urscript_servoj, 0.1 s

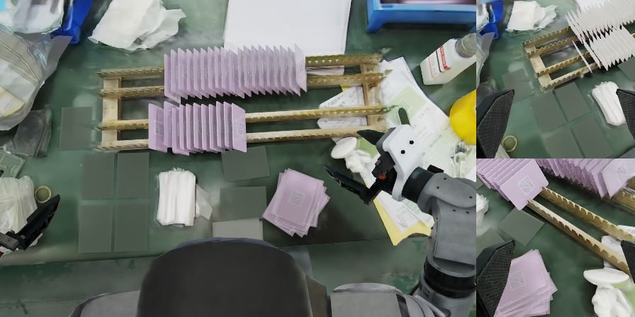R joints 3 -42 -40 -42 29 70 65, 219 -185 140, 56 63 -53, 67 -73 -16, 82. L joints 34 65 100 -37 -59 85 -65, 166 269 248, 74 -35 -57, -42 -91 2, 82. Camera 105 -4 696, 19 -1 -98, -4 -100 0
servoj([0.0488, -0.7409, -0.6904, -0.7351, 0.5060, 1.2279, 1.1365]) # right
rq_move(0) # right
servoj([0.5974, 1.1327, 1.7464, -0.6464, -1.0227, 1.4771, -1.1290]) # left
rq_move(0) # left

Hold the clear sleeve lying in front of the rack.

servoj([-0.1234, -0.7732, -0.4210, -0.7169, 0.4857, 1.2294, 1.1053]) # right
